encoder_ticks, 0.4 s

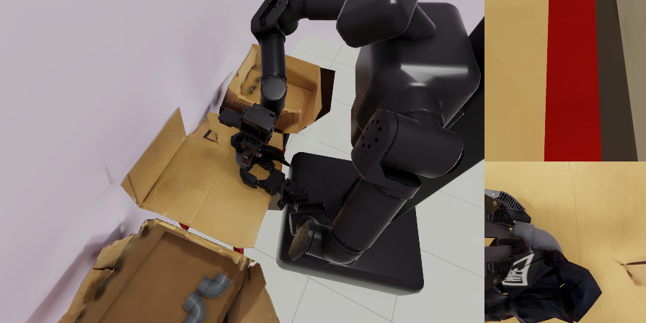R joints -78 -18 113 -112 -156 -32 -74, 313 17 171, 10 -7 -99, -32 -95 4, 9. L joints -18 30 -95 -67 -156 48 -47, 325 12 118, 88 -47 -9, 48 88 0, 58. Camera 231 543 1031, 11 -51 -86, -98 -21 0
1163,1848,3333,768,272,1685,1207,9,1846,2385,971,1285,268,2596,1508,58

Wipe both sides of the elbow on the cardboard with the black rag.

1159,1833,3333,813,265,1735,1230,0,1847,2386,969,1285,271,2592,1510,17
